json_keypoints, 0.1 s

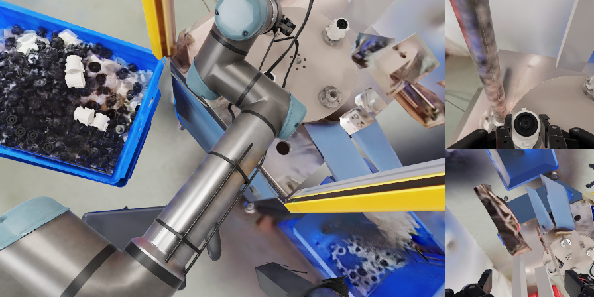R 263 -704 537, 48 3 -88, -2 100 3, 88. L 750 -358 175, 43 -52 -74, -77 -64 0, 37. Camera 342 -55 821, 17 -16 -97, -24 -96 11
{"right": {"points": [206.2, -707.4, 642.2, 264.3, -757.4, 535.4, 262.6, -649.9, 538.2]}, "left": {"points": [697.8, -295.4, 263.5, 727.7, -375.8, 174.9, 771.6, -339.2, 174.9]}}

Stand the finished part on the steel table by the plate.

{"left": {"points": [697.7, -294.7, 271.9, 741.4, -362.7, 182.7, 756.7, -349.9, 182.7]}}
